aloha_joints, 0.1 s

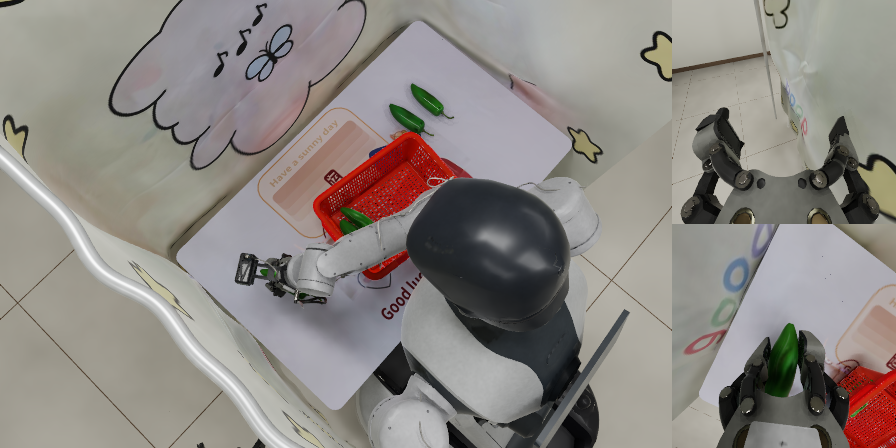R joints -42 -97 26 -79 -70 38 77, 422 153 131, 45 24 -86, 48 -88 0, 37. L joints -18 60 24 -124 28 -46 1, 253 440 342, 88 -39 -27, -40 -92 1, 121. Camera 133 265 1608, 16 -20 -97, -78 -62 0
[-0.317, 1.054, 0.427, -2.163, 0.492, -0.804, 0.019, 1.00, -0.731, -1.698, 0.453, -1.385, -1.214, 0.663, 1.351, 0.31]

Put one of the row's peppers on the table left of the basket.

[-0.317, 1.054, 0.427, -2.163, 0.492, -0.804, 0.019, 1.00, -0.748, -1.862, 0.459, -1.070, -1.163, 0.583, 1.142, 0.26]
